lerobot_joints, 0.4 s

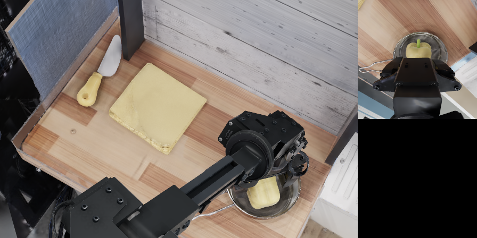R joints -13 24 12 1 54 -59, 338 -71 41, -2 1 -100, 71 -70 -2, 50. Camera 72 -106 778, 36 21 -91, 52 -86 0
{"j1.pos": -12.9, "j2.pos": 23.7, "j3.pos": 11.8, "j4.pos": 1.5, "j5.pos": 54.3, "j6.pos": -58.8, "grip.pos": 99}

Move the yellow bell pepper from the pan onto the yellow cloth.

{"j1.pos": -13.0, "j2.pos": 18.4, "j3.pos": 8.1, "j4.pos": 0.9, "j5.pos": 62.3, "j6.pos": -59.0, "grip.pos": 100}
